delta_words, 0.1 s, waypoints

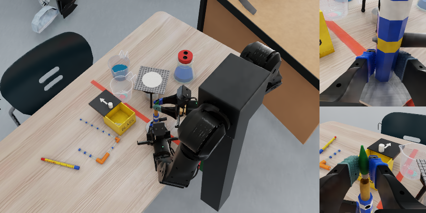R -4 1038 710, -99 7 11, 11 -1 99, 12. L -7 1173 711, -14 20 97, 99 0 15, 22. Camera 1206, 1 83 56, 100 -1 0

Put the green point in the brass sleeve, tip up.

R right 6 down 4 near 2 ccw 1 tipright 1 close 12 L right 2 down 10 near 8 tipnear 2 close 22
